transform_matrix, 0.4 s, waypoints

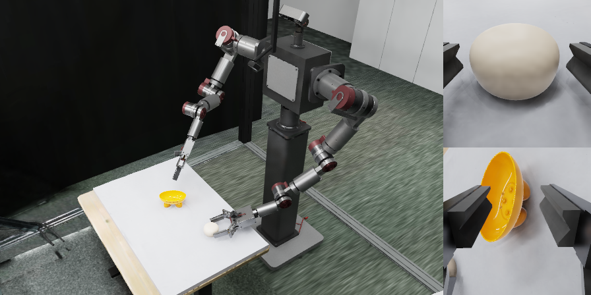R 569 -114 103, 64 29 -71, -30 -75 -59, 42. L 563 206 22, 87 -39 -30, -41 -91 -1, 81. Camera 1247 1303 1346, -46 -68 -56, -83 56 0
right matrix: 0.704 -0.300 0.644 0.569 -0.589 -0.752 0.294 -0.114 0.396 -0.586 -0.706 0.103; gripper: 0.042
left matrix: 0.273 -0.411 0.870 0.563 -0.129 -0.912 -0.390 0.206 0.953 -0.006 -0.301 0.022; gripper: 0.081

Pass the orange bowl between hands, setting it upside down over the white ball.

right matrix: 0.714 -0.278 0.642 0.578 -0.564 -0.772 0.293 -0.093 0.414 -0.571 -0.709 0.063; gripper: 0.041
left matrix: 0.273 -0.411 0.870 0.555 -0.129 -0.912 -0.390 0.212 0.953 -0.006 -0.302 0.033; gripper: 0.083
